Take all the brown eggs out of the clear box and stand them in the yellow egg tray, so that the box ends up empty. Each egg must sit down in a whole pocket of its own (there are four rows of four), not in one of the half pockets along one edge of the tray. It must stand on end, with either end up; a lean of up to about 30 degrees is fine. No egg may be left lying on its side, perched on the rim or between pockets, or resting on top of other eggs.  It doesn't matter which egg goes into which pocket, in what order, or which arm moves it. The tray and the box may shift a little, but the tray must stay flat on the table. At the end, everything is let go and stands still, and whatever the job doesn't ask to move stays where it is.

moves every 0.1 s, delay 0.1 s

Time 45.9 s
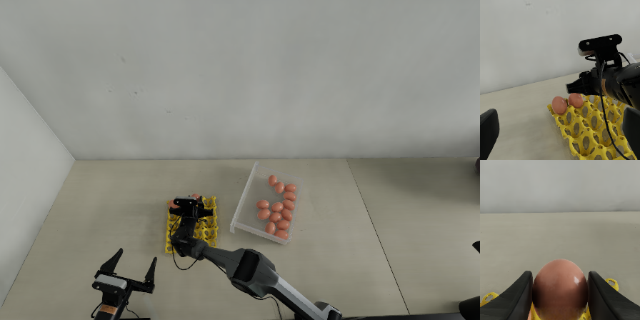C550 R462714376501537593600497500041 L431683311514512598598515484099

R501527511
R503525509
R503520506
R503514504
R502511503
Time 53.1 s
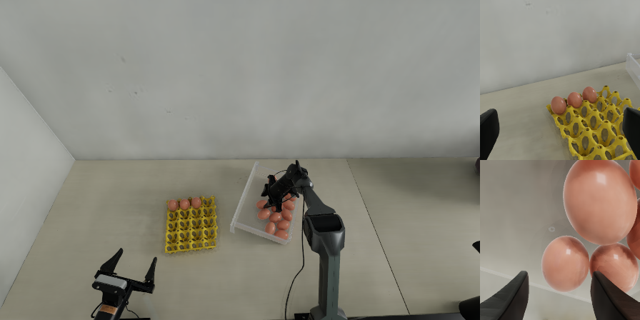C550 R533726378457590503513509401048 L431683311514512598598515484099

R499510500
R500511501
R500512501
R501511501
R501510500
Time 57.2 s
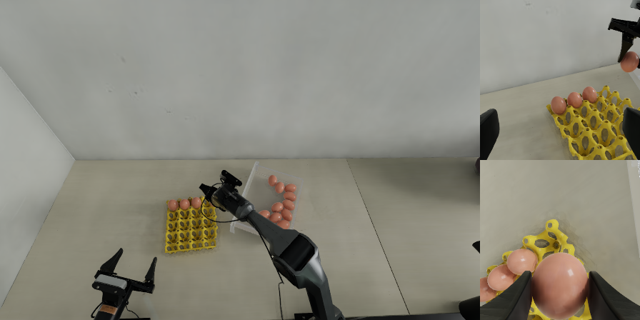C550 R483703367480587545584539463042 L431683311514512598598515484099

R456493499518484492500
R456494498518484492500
R456494498518484492500
R456496498518484492500
R456496498518484493500
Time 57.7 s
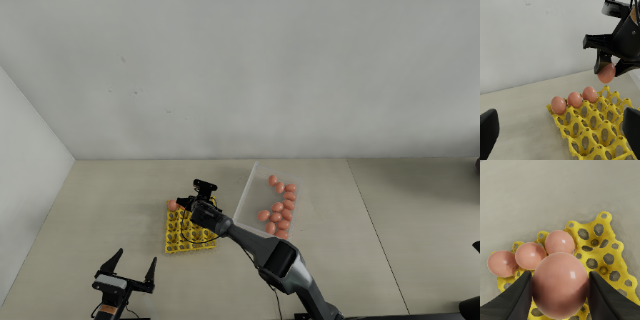C550 R463705364477577560595531497042 L431683311514512598598515484099

R456498498518484493500
R458499498518484493500
R471497500513489496500
R475498500511491497500
R478499501510492497500
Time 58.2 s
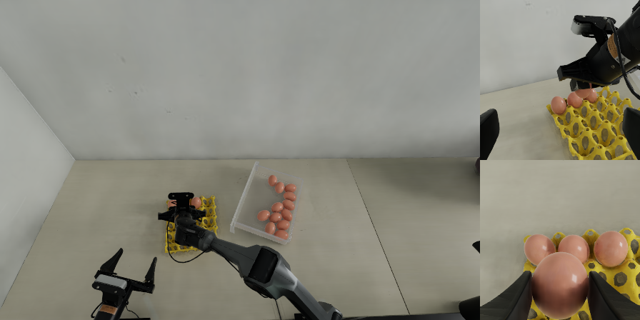C550 R450709361471568567596519522042 L431683311514512598598515484099

R479499502510492497500
R482499502509493498500
R485499501509493498500
R488498501509493499500
R491497502509493498500
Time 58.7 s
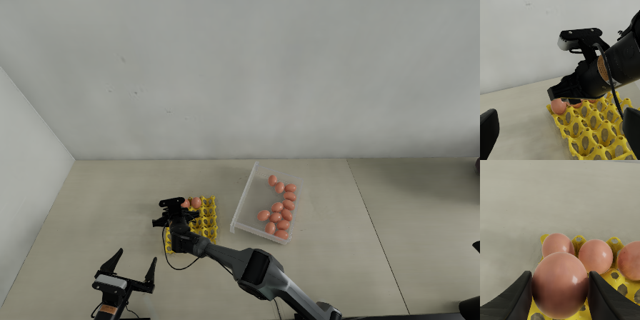C550 R443712361466561571593510536042 L431683311514512598598515484099

R493500502508494498500
R494501501507495498500
R496501501508493497500
R497501501510491496500
R498498502508493497500
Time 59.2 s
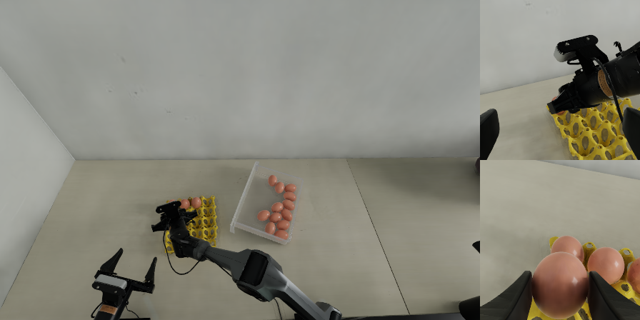C550 R441715361461556573589502546042 L431683311514512598598515484099

R499493503505497500500
R499489504503500502500
R500489503502501502500
R501489503
R501490504
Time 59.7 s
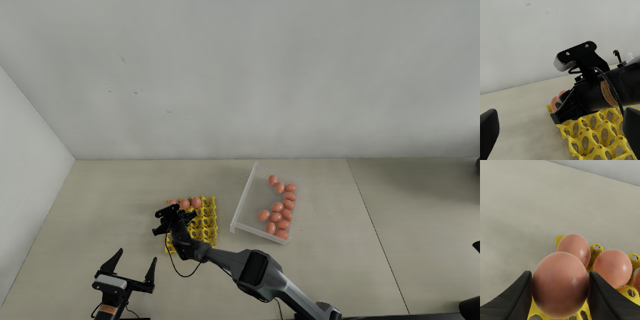C550 R440716361458554573586498551042 L431683311514512598598515484099

R501491503
R501492503
R501493502
R501495502
R501497501
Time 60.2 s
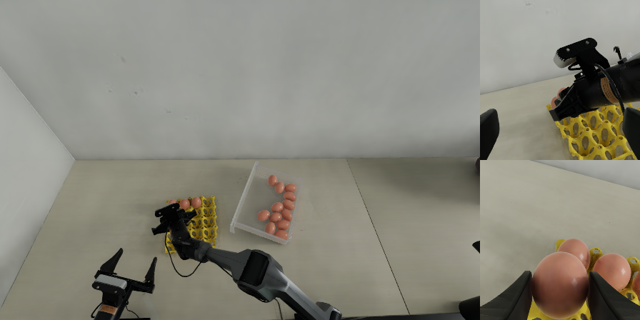C550 R440714361457553573586499551042 L431683311514512598598515484099

hold
hold
hold
hold
R497508504500497500500
R494516509500493500500
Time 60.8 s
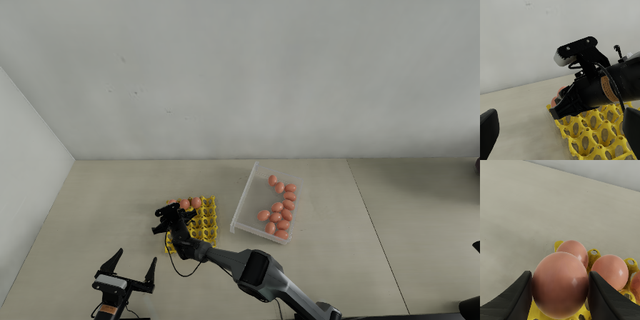C550 R440714361458553574586498551042 L431683311514512598598515484099

R493523510500492500500
R493529509499492500500
R496529505499494499500
R497525501499496499500
R498519499
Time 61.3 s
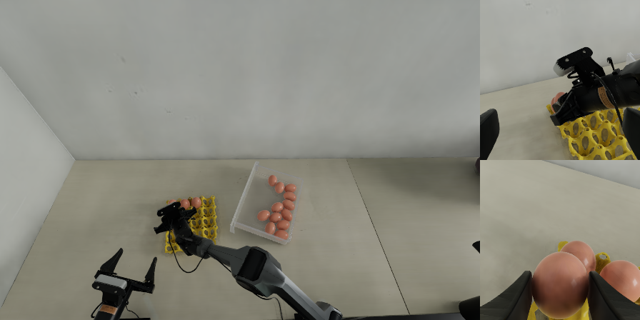C550 R438720365452551571582498557042 L431683311514512598598515484099

R500517498
R501516498
R501516498
R502515498497499499514
R502514498497499499506
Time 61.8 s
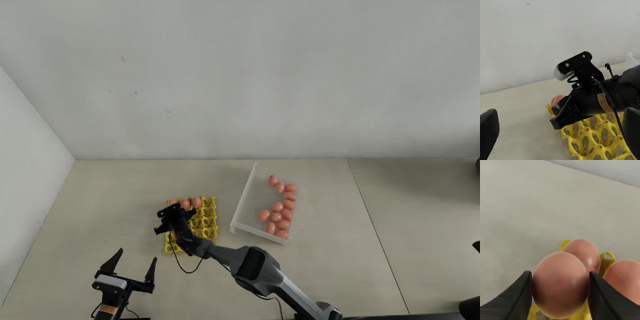C550 R437721365451550571582499558046 L431683311514512598598515484099

R502514498497499498500
R502513498498499498500
R502512498
R502510499
R501505500
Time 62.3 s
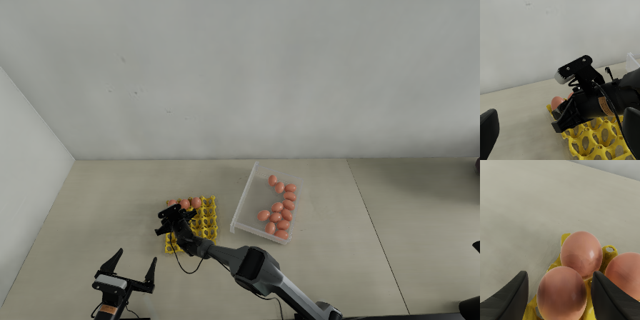C550 R438724364451552570581499558048 L431683311514512598598515484099

R501493499500500500505
R501483497500500500505
R502472496
R502462495
R511460494500498497500
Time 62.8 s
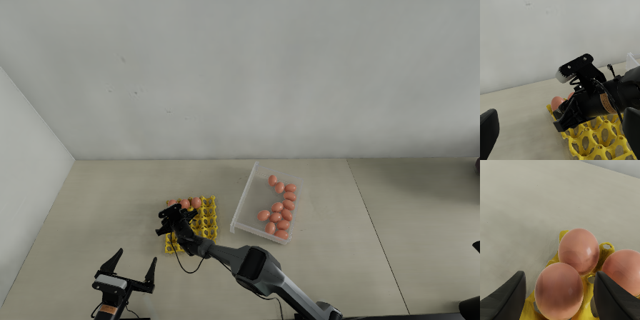C550 R439721364451553569581499558052 L431683311514512598598515484099

R520462494499495493500
R531472495497491487500
R538480498496488484500
R542487498496485482500
R542491497496484481500
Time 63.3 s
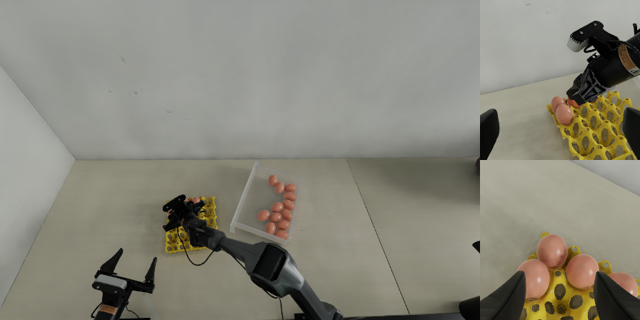C550 R450710363454563563575489566052 L431683311514512598598515484099

R541493496496484481500
R541494496495484482500
R543497496495484481500
R544498496495484481500
R544499496495484480500
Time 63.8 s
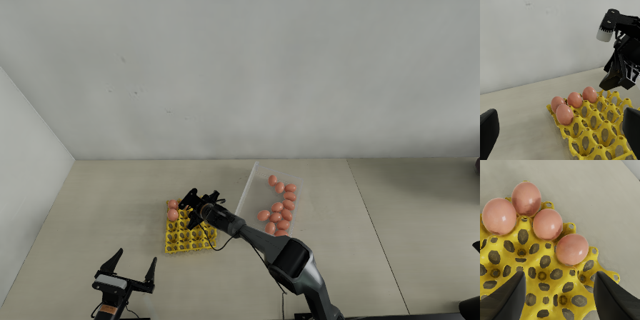C550 R470708363462579548551475583052 L431683311514512598598515484099

R543500496495484481500
R543500496495484481500
R543500496495485481500
R544501495495485481500
R544501496495485481500
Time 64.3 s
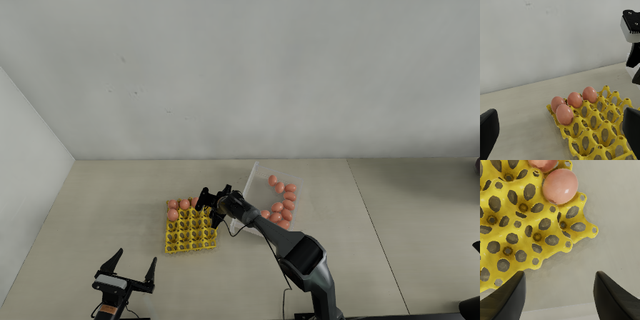C550 R488709364477591535524470592052 L431683311514512598598515484099

R543501497495484481500
R543502497494484481500
R543502498495484481500
R543501499496485481500
R543502500496485480500
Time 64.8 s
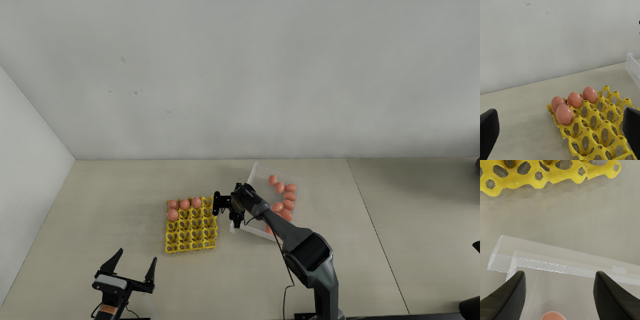C550 R505711363494596526499474597052 L431683311514512598598515484099

R544502500496485480500
R530501499497489486500
R527503499497490488500
R525505498497491489500
R526506498497491488500
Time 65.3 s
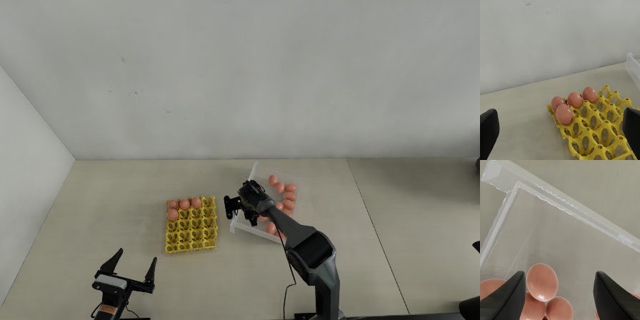C550 R518713365510597523477480595052 L431683311514512598598515484099

R520504498497493491500
R517504498497494491500
R515504498497494491500
R514505498497494491500
R513506498497494491500
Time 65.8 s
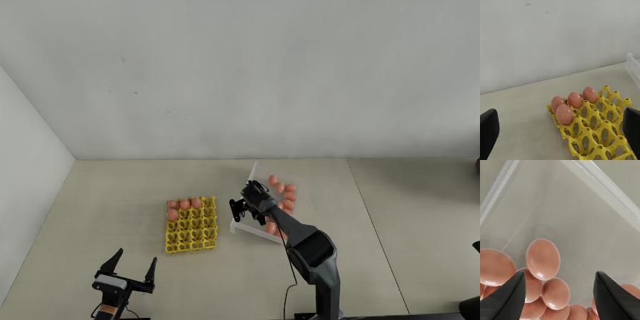C550 R525714365520595523465485592052 L431683311514512598598515484099

R512506498497495492500
R509505497497496494500
R508506497497496493500
R508507498497495491500
R506507498497495492500
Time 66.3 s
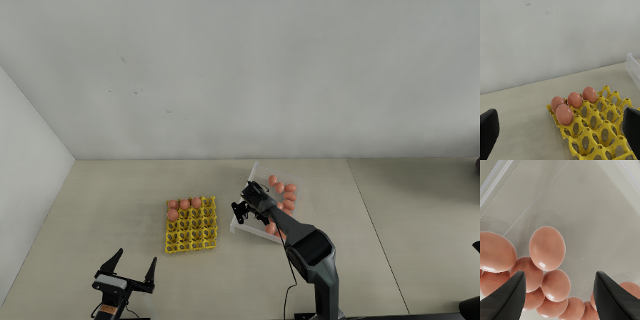C550 R528715366526594523459489591052 L431683311514512598598515484099

R503505497497497495500
R501502497498498497500
R499500497
R499500498
R499500498
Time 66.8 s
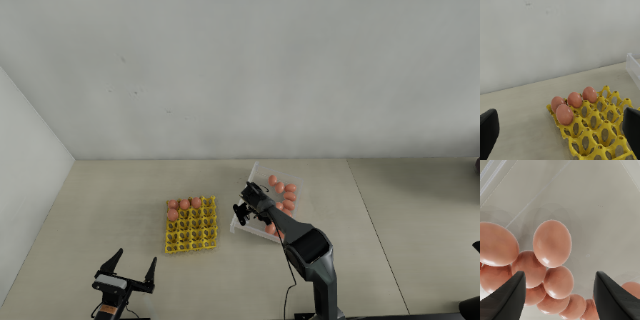C550 R530717366530593522456493590052 L431683311514512598598515484099

hold
hold
hold
hold
hold
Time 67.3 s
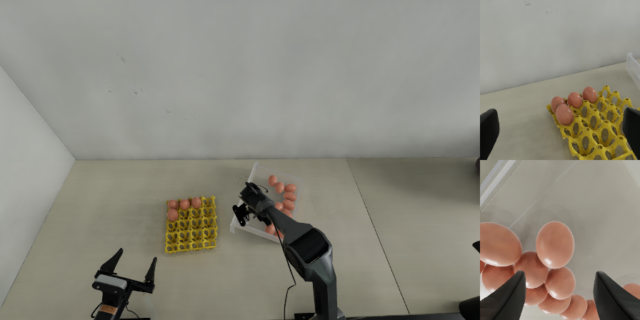C550 R530717365531593521455494589052 L431683311514512598598515484099

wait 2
R501512501498500499500
R503524501495501499500
R504531502494501498500
R503532503494500499500
R503526504497501500500
R503521505
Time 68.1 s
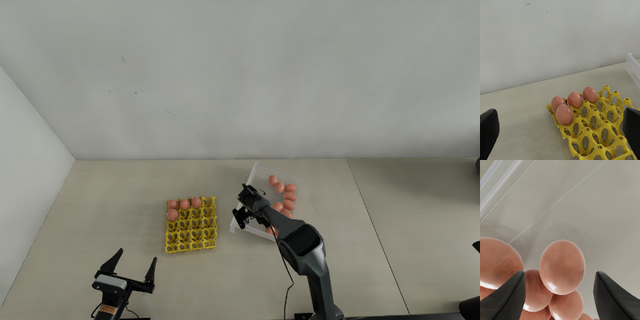C550 R531727365535593514455503589052 L431683311514512598598515484099

R502515504
R502513504
R503510502
R503508501
R503505500501501501495
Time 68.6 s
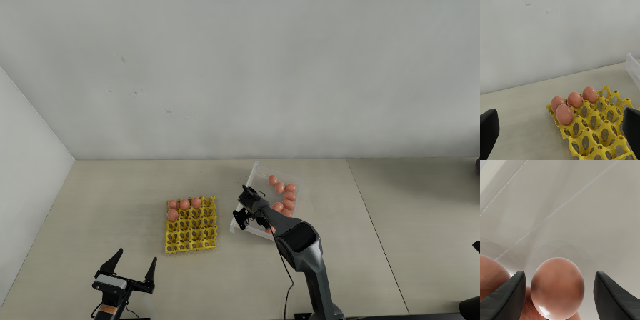C550 R531732366534593514454503589052 L431683311514512598598515484099

R503504501501501501495
R502503501501501501492
R502502501501501501492
R502502500500501501492
R501501500500501501492
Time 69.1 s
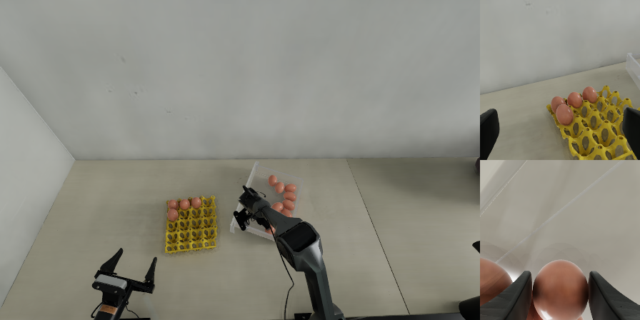C550 R532733366534593514455503589042 L431683311514512598598515484099

R501501500500501500492
R500501500500500500495
R500492499500500500495
R500482499500500500506
R500470499
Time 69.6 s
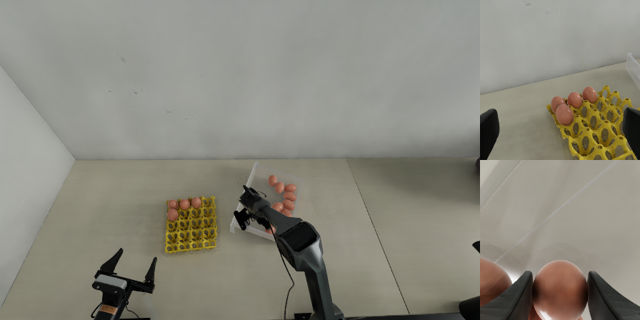C550 R532732366534593514455502589041 L431683311514512598598515484099

R500460499
R493456501501500506500
R486457503502500512500
R476464505501501518500
R469470506501502522500
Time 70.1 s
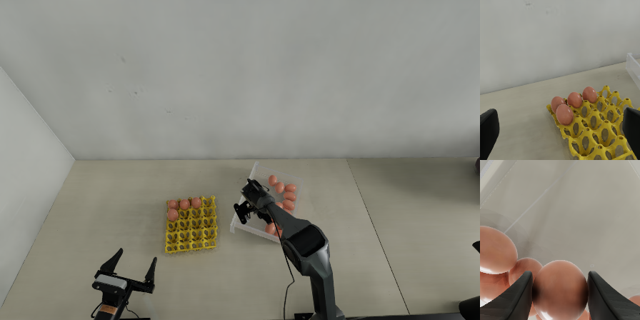C550 R530720367527595516456497590041 L431683311514512598598515484099

R464476507500503523500
R461479507500504524500
R459481509499504525500
R457483510499504525500
R456486511498504525500
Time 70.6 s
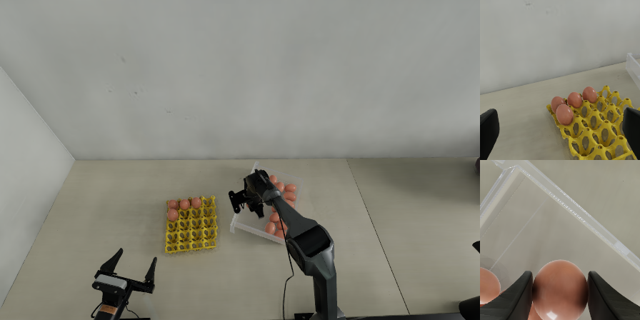C550 R516712370495599513466486593041 L431683311514512598598515484099

R455489512498504524500
R454490512496504524500
R454491512496504524500
R453491512495504524500
R453492512494503524500
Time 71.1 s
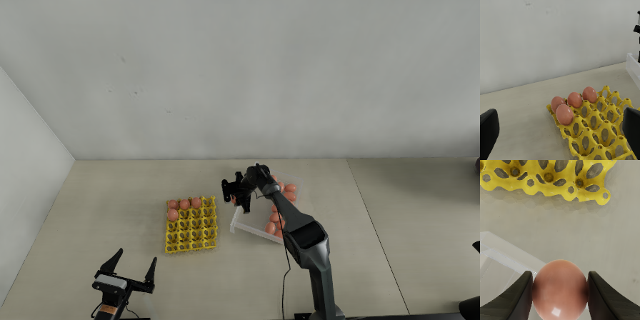C550 R499710374466594508479484596041 L431683311514512598598515484099

R455492512493503524500
R458493510492502523500
R471493505494500516500
R474494503494499516500
R475494502494499517500
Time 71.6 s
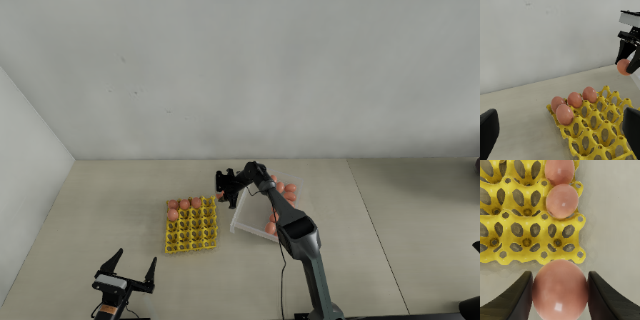C550 R486711378444582502488489599041 L431683311514512598598515484099

R478494502495499515500
R480494502496500516500
R482494501496500516500
R483494502497500516500
R487495501498500512500
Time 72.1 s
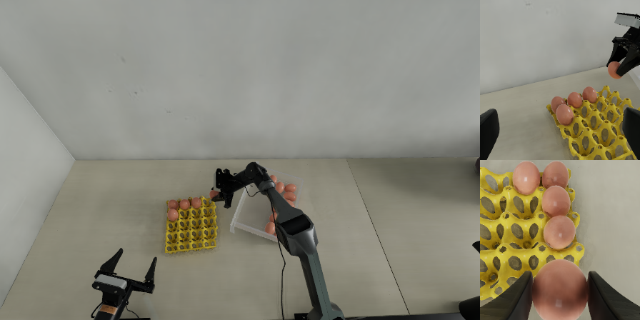C550 R479712379428570497491496600041 L431683311514512598598515484099

R489497501499501513500
R489497501499502515500
R490497502499503516500
R491496503498504519500
R491496503498504521500
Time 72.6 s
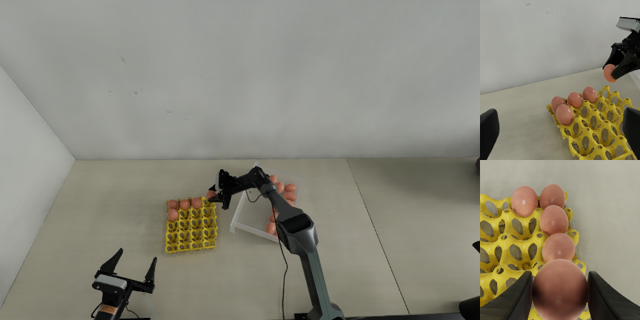C550 R476713380417556498497499600041 L431683311514512598598515484099

R493495502499502516500
R495494501500501510500
R496493500501500505500
R496492500501499503500
R496492500502499503500
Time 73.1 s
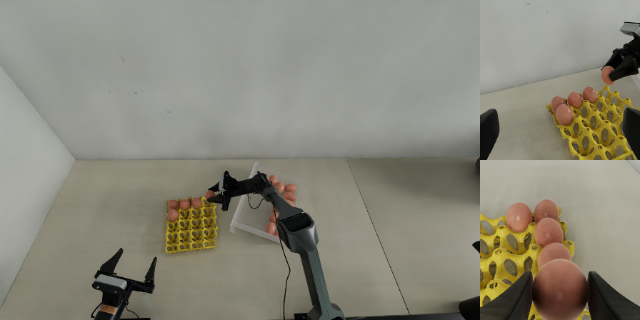C550 R475715380411546500500501600041 L431683311514512598598515484099

R496492500502499503500
R497492500
R498494499
R498496499
R498496498
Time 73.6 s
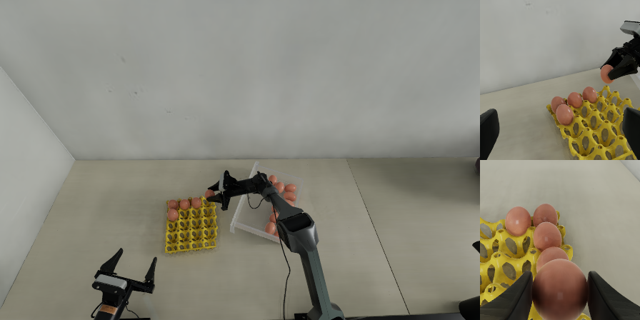C550 R475714380411545500500500600041 L431683311514512598598515484099

R499497498
R499498499
hold
hold
hold
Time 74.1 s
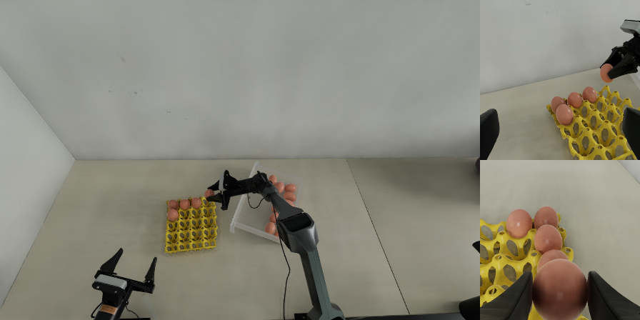C550 R474713380410544500500500600041 L431683311514512598598515484099

hold
R496510499
R491519499
R490526500
R490530501
R494528502
R498523504
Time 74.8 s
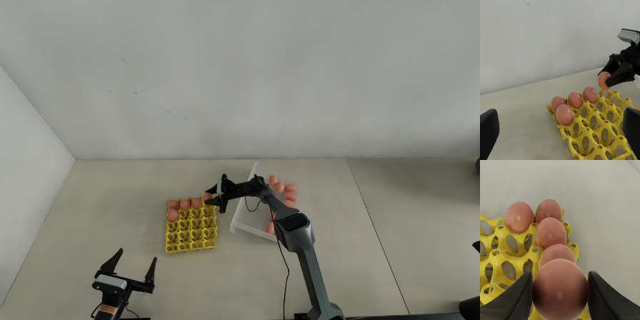C550 R471720379410543498498500600041 L431683311514512598598515484099

R500517504
R501513503
R501510503
R501509503
R501508503499502499514
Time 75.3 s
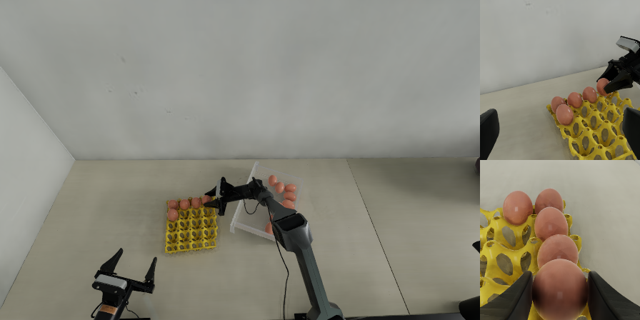C550 R471723379410543498498499600041 L431683311514512598598515484099

R501508502499502499506
R501507502
R501507502
R501507502
R501506501
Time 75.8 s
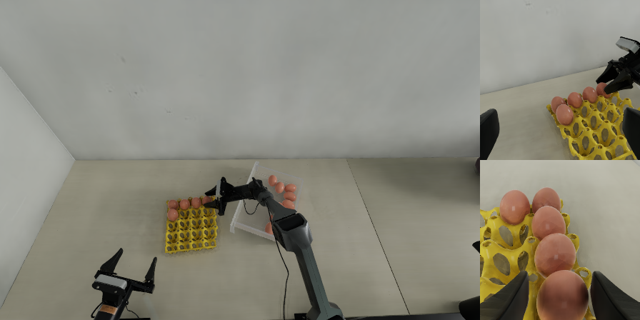C550 R471724380410543500500500600047 L431683311514512598598515484099

R501505500
R502494499500500499508
R503485499500500499508
R505474499500500500506
R507464500
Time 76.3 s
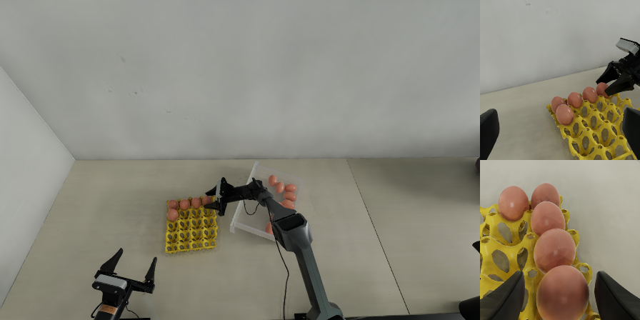C550 R471723380410544500500500600054 L431683311514512598598515484099

R519466498502498495500
R531472495503496491500
R541483493504495484500
R546491492505494480500
R548496492506493477500
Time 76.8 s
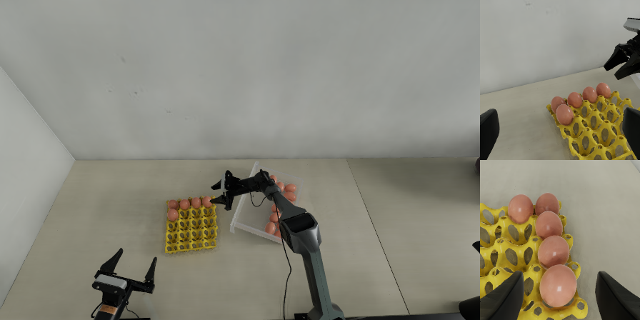C550 R480713380415553500497495600055 L431683311514512598598515484099

R549498491506493476500
R549500491506493476495
R549501491506493476495
R550501492506493476494
R550502492506494476500
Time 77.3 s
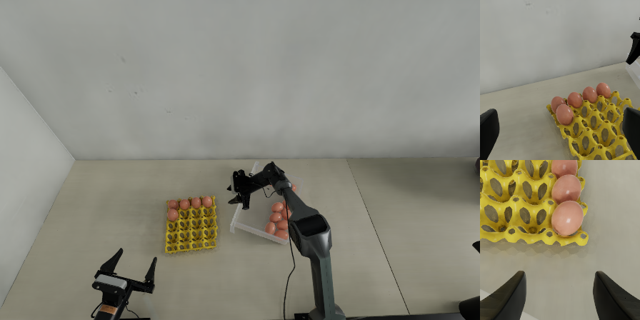C550 R498712378436577499484487598051 L431683311514512598598515484099

R551502493506494476500
R551503493506494475500
R551503493506494475500
R552503493506494475500
R552504493507495476500
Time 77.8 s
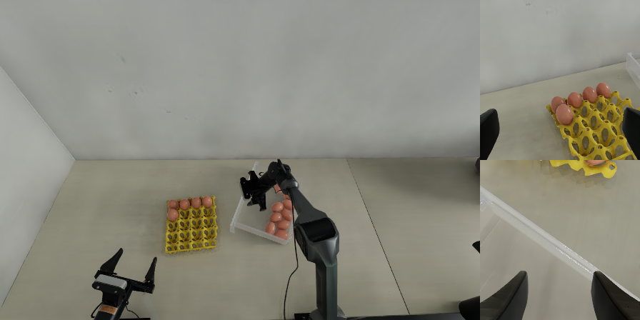C550 R517713376463593503470485594049 L431683311514512598598515484099

R551503495507495476500
R537502498506496483500
R532501501506496484500
R530501501507497484500
R527500501506497485500
